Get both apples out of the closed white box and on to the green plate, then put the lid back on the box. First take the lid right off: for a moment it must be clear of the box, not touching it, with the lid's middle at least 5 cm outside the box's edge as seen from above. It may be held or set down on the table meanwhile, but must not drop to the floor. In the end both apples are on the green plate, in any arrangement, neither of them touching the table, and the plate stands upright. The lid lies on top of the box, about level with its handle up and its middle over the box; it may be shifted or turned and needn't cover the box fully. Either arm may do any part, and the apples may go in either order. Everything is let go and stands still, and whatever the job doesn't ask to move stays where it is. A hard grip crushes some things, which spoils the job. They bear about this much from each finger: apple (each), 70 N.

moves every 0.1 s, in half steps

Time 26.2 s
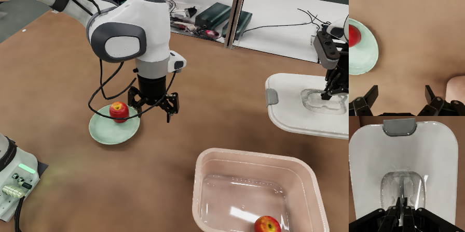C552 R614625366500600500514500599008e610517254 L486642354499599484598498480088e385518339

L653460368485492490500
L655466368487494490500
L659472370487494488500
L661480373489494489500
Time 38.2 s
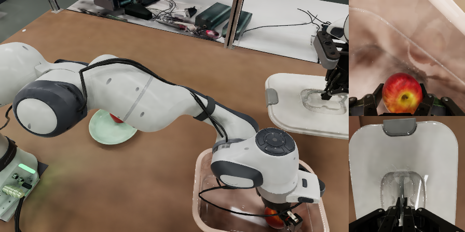C552 R614625366500600500514500599008e610517254 L577677292532593483542470414070e443584330

L489472505502500502460
L479442509502500502460
L470412514
L457376521
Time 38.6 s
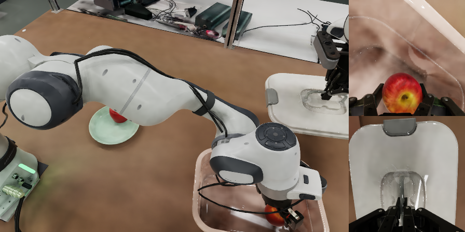C552 R614625366500600500514500599008e610517254 L576673293532593484542470414070e443580331

L444350527
L432334532
L419326536
L396338546
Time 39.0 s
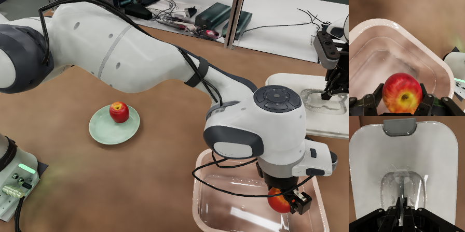C552 R614625366500600500514500599008e610517254 L570647297534592482542468415070e435560337

L379354554503502506490
L351396568505502507490
L331434582505504507490
L318468590505504505490
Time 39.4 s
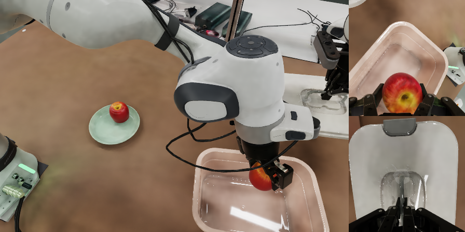C552 R614625366500600500514500599008e610517254 L553632306532593482544469416070e419540343

L315484592504504502490
L317490592502504502490
L320488589
R484500482 L326484587504504500490
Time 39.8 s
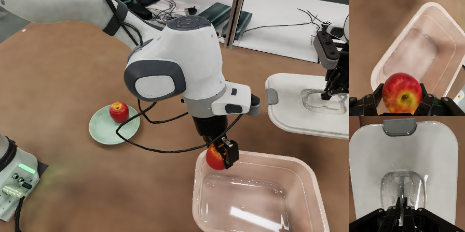C552 R614625366500600500514500599008e610517254 L530633318528594480545468417070e402527345

R466500466 L332482586506504501490
R441500438 L338486585506504499490
R423496418 L343488581506506499490
R404492396 L345494578506506499490
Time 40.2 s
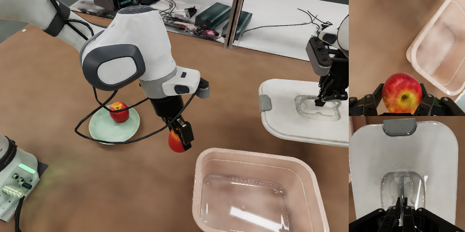C552 R606627359500600498513502599008e610516249 L502637334525594478548468418070e382517333

R396490380 L348496572506508501490
R391490370 L353500567504510500490
R390492366 L357504563502510502490
R392494364506502499493 L362506558500512502490
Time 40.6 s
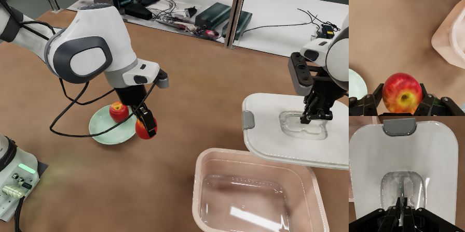C552 R589626342501600497513502599008e610515235 L477643348522595480550471418070e370516320

R392494366506504501493 L366510554498512500490
R397496372504504502493 L377508549496512500490
R402496379504504502493 L384508546494512499490
R413500389 L398510540494514499490
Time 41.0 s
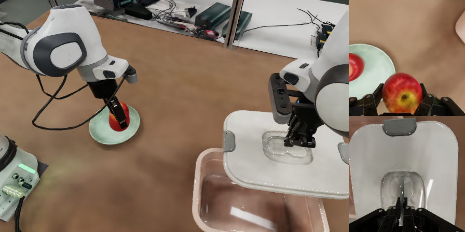C552 R572626324501600499512501599008e612517221 L453649359519596479552472419070e363516315

R418504395 L413514538494514499490
R427508406 L436526530494514499490
R434510415 L453536524494514501490
R442512428 L478544515494514501490
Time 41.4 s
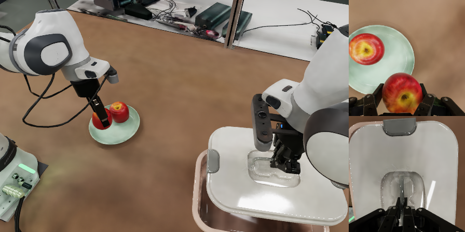C552 R561628311501600499512501599008e614518214 L438656365517596476552471420070e362516316

R449514437 L498552514496514501490
R456516448 L517552510496514500490
R461516457 L529550508496514498490
R473510473 L537532507496512498490
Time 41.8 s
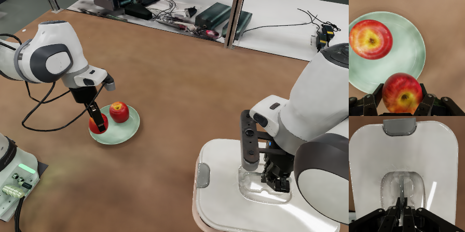C552 R554631303501600499513501599008e615519211 L433665366514596475553472420070e367515323

R484504486 L542514505497512496490
R493498495 L548498506499512494490
R494496497 L551488508499512492490
R494496497 L553484509499512492490
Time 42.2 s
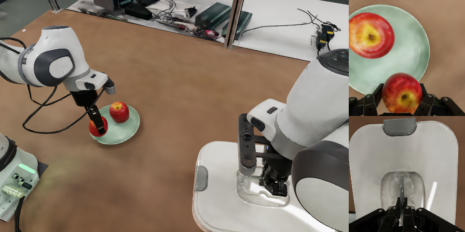C552 R554631302501600499513501599008e615519211 L432668366513596475552472420070e369515327

R494496497 L552482506499512492490
R496496498 L548484506499510494490
R496498498 L536490500499508496490
L523494495
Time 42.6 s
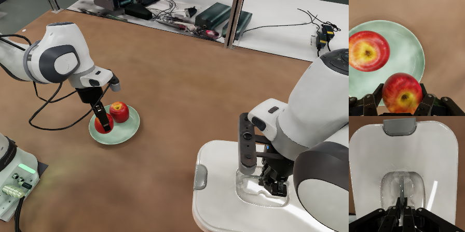C552 R553631302500600500514500599008e616519210 L438666367515596475548470418070e370515328

L509498493
L499500492
L495498495
L494498497
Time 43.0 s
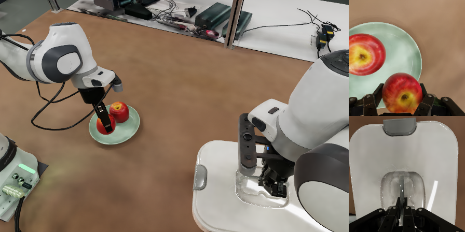C552 R553631302500600500514500599008e616520210 L439666366515595473547469417070e371515329

L494498499
L494498501
L494498501
L494498501
L496498501
L496496501
L496496501
L498518502
L500538502
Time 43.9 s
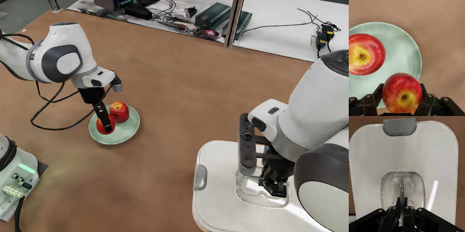C552 R553631302500600500514500599008e616520210 L439666366515595473547469417070e372515330

L500552504
L503562506
L505560507
L509554505
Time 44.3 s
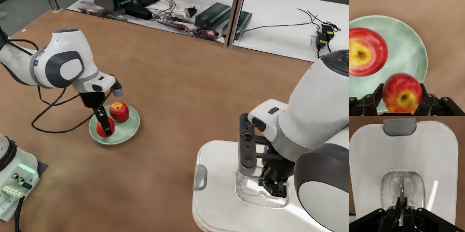C552 R553631302500600500514500599008e616520210 L437672367513596473547471417070e375516334

L513538506
L517526506
L519518506
L519514508501496494490
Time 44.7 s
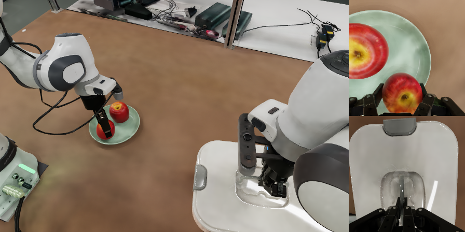C552 R553631302500600500514500599008e616520210 L437674366512596473547470417070e377516338

L517512506501496494490
L517512506
L514512504
L510510501
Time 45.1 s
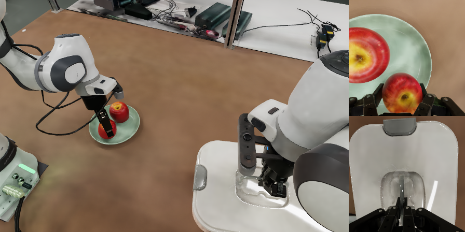C552 R553631302500600500514500599008e616520210 L438675367515595474548470418070e378517339

L508506501
L508506501
L506506501
L506506501
L506506501
L506506501
L506506501
L506506501
L506506499
L506506499
L506506499500500500519
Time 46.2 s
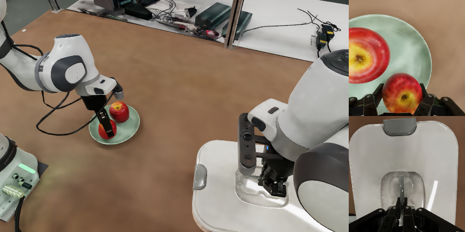C552 R553631302500600500514500599008e616520210 L438675367515595474548470418070e378517339

L506506499500500500519
L506506499500500500519
L504504499500500500512
R500514500 L493478505
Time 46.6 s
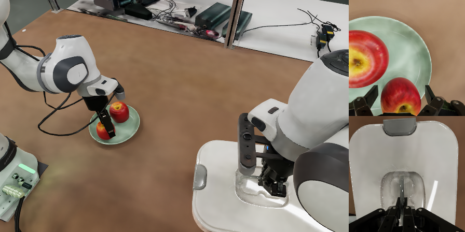C552 R553631302500600500514500599008e616519211 L439676367515595474548470418088e378517340

R500528500 L484450512
R500538500 L477414521
R502544498 L468386528
R502542496 L460368533
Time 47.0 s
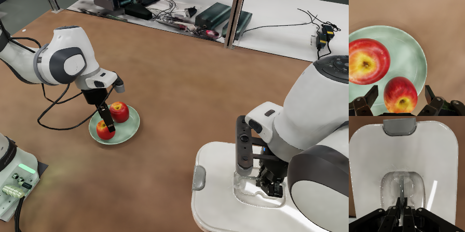C552 R552634303500600499514501599008e615519213 L440670369517595473547468417088e375516336

R503534494 L454364533
R503524494 L452372528501498506500
R503514494 L451382524501498508500
R503510492 L451400520501498508500
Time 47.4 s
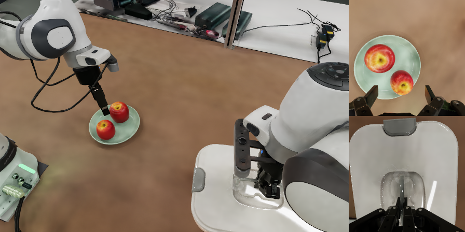C552 R553638303500600498515502599008e613518216 L439651375518594473545467417088e364515320

R503508492 L451412518501496508500
R503508492 L456440511501496508500
R503508492 L459462505501496510500
R503506492 L462480499501496510500
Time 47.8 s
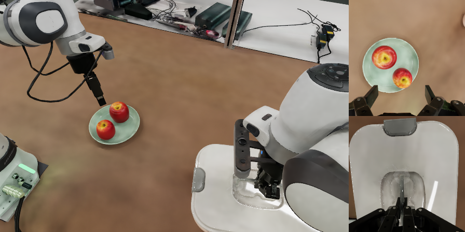C552 R553638303500600499514501599008e613518215 L437643377519595474545468417088e360516314

R503506492 L464488498499498512500
R503504494 L464490498499498510500
R503504494 L464490498499498510500
R502502496 L470490500499498508500
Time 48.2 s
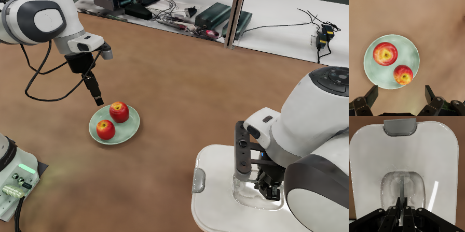C552 R553638302500600500514500599008e614518215 L435643377516595473547468417088e360516313

R502502496 L480492500
R502502496 L488496499
L496500498
hold
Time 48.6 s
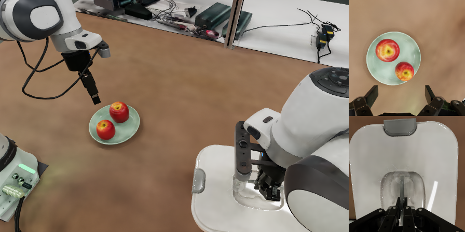C552 R553638302500600500514500599008e614518214 L433641377515595473548469418088e359517311

L498504498
L498504498
L500504498
L500504498
hold
R500500500500500500535
R500500500500500500535
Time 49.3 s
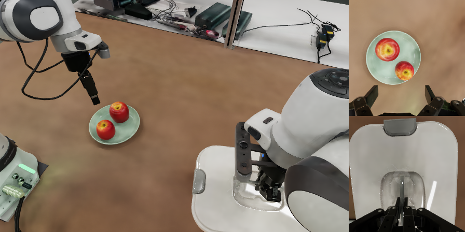C552 R553639302500600500514500599014e614518214 L433642376515595473548469418088e359517311

R500500500500500500533
R498494504500500500523
R495468507502500500525
R493444507502500502516
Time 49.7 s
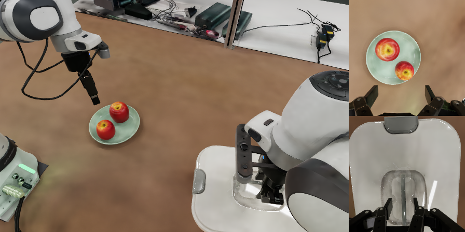C552 R553639301500600500514500599049e614519213 L433642376515595473548469418088e359517311

R495414507502500502522
R497390506500500500514
R501382504500500500525
R503384504500502500516
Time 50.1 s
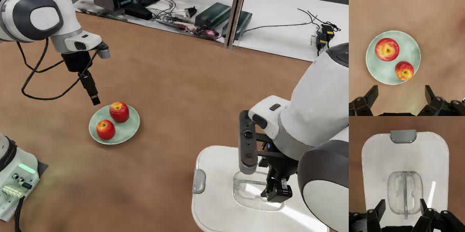C552 R552626301499600500514500599074e617521208 L433642376515595473548469418088e359517311

R507396507500502500518
R509408507498502498509
R511438509498500498509
R511462511
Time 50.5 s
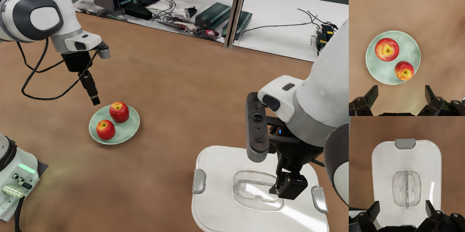C552 R551614301498600501514500599088e620523204 L433642376515595473548469418088e359517311

R513480512
R515490512
R513490512
R511490511
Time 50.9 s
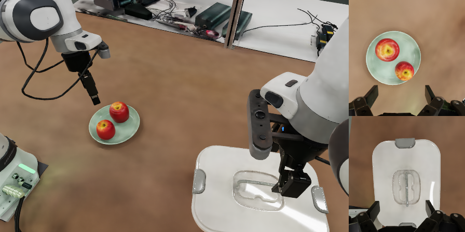C552 R552613301498600500514500599088e620523203 L433642376515595473548469418088e359517311

R507494511
R503498508
R500502504
hold
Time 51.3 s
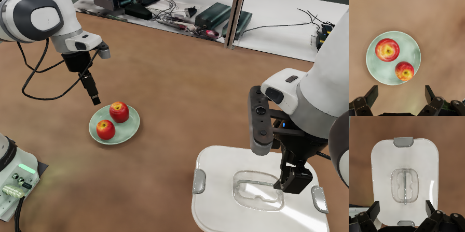C552 R553612302499600500514500599088e620522205 L433642376515595473548469418088e359517312

hold
hold
hold
hold
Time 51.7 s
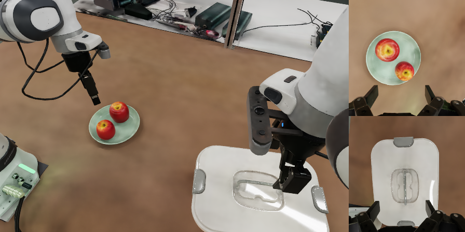C552 R553612302500600499514501599088e619522205 L433642376515595473548469418088e359517312

hold
hold
hold
hold
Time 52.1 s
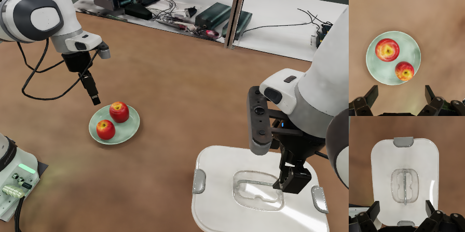C552 R553612302500600499514501599088e619522205 L433642376515595473547469417088e359517312

hold
hold
hold
hold
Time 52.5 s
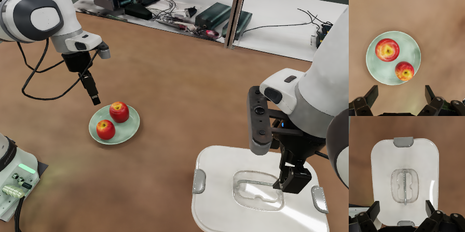C552 R553612302499600499514501599088e619522205 L433642376515595473547469417088e359517312

hold
hold
